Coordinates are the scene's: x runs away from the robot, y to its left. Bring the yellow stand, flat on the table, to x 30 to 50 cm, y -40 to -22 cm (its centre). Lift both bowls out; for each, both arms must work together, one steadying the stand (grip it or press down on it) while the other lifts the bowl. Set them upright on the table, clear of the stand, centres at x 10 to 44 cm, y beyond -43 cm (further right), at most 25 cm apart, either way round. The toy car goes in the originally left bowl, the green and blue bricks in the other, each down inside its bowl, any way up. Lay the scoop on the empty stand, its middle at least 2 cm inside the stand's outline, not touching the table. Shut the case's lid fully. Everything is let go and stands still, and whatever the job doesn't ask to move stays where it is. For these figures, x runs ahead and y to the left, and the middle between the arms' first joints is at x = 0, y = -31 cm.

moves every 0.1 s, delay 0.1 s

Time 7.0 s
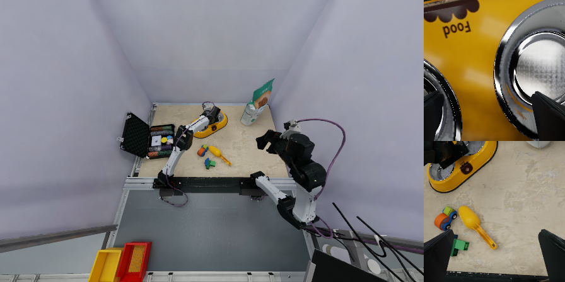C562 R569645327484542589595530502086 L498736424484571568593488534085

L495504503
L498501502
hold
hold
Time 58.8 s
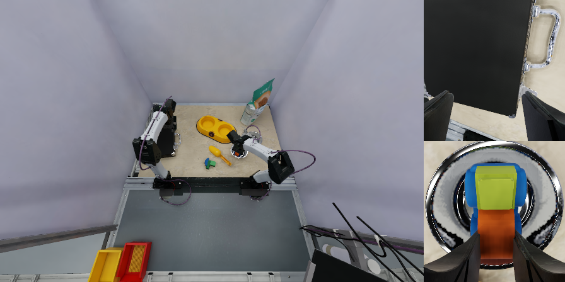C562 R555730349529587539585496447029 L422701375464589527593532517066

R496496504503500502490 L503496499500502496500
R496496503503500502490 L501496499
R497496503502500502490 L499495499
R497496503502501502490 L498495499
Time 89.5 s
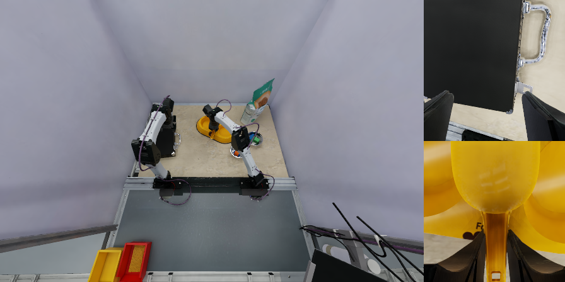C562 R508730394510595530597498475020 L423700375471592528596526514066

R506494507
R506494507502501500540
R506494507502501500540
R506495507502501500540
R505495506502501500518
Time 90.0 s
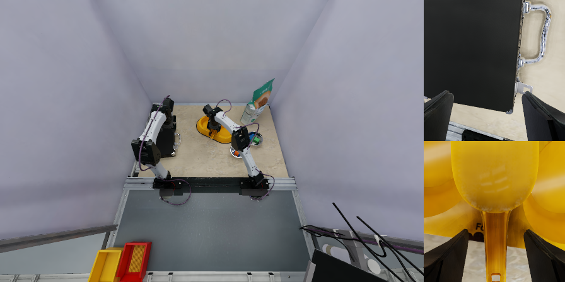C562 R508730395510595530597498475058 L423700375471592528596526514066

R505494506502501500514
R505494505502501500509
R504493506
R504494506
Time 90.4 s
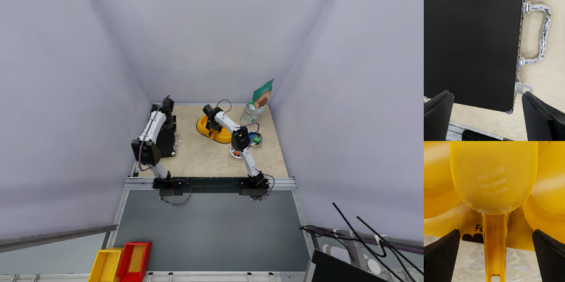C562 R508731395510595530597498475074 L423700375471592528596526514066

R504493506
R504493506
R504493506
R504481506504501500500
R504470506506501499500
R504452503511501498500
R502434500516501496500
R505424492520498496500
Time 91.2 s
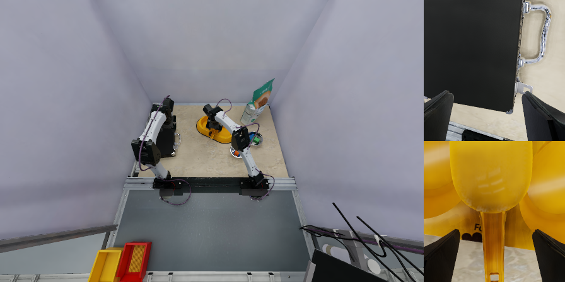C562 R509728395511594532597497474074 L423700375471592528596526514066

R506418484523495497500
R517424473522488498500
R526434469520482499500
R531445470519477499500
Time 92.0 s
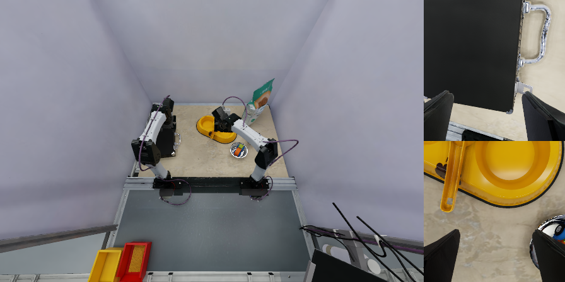C562 R524697375501581559600499499074 L423700375471592528596526514066

R503479494508484501500
R498487499505488501500
R496492502503491500500
R495492504503494501500
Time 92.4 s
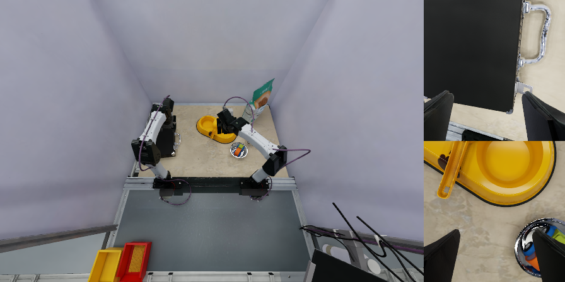C562 R526693371494577564599498512074 L423700375471592528596526514066

R495492505503496501500
R496492504503496502500
R496492504502497502500
R496493504502497502500
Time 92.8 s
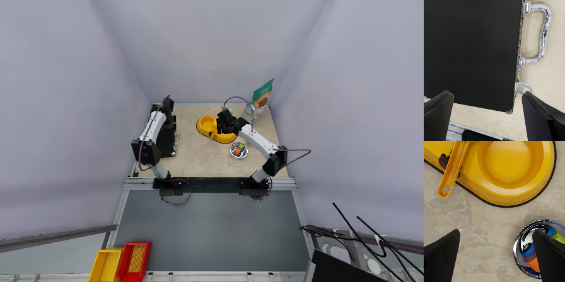C562 R526693371493577564599498513074 L423700375471592528596526514066

R496492504502497502500
R496492504502497502500
R496492504502497502500
R496492504502497502500
R496492504502497502500
R496492504503497502500
R497492504503498502500
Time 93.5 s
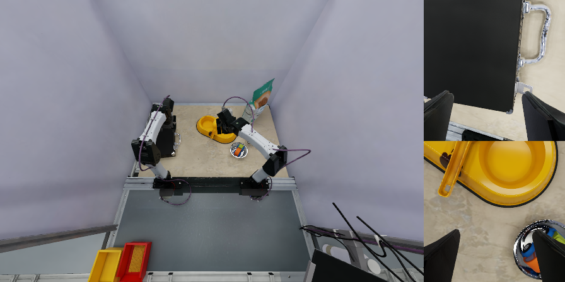C562 R526693371492577563599498515074 L423700375471592528596526514066

R498492504502499502500
R500493503
R500493502
R500493502
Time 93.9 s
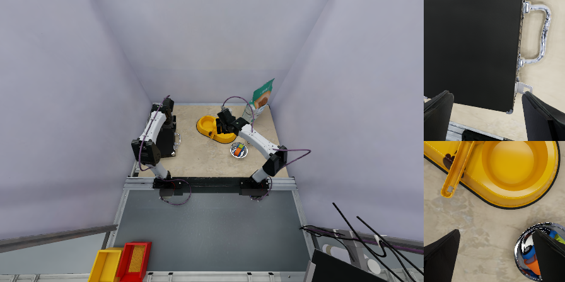C562 R525693372491576564599498516074 L423700375471592528596526514066

R500493502
R500493502
R500493502
R500493502
R500493502
R500493502
R500493502
R499494502
R499494501
R499494501
R499494501
R499494501
R499495501
R499496501
R500497500
hold
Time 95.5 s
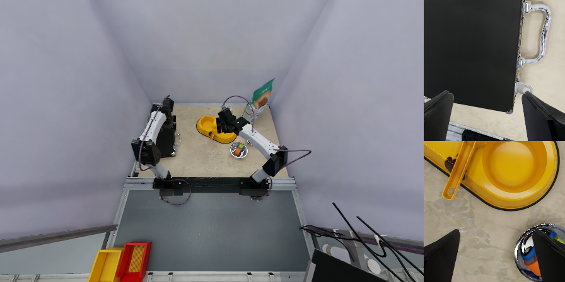C562 R525691372490576565599499516074 L423700375471592528596526514066

hold
hold
hold
hold
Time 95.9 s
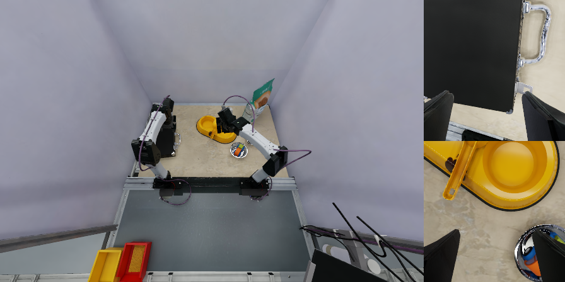C562 R525691372490576565599499516074 L423700375471592528596526514066

done
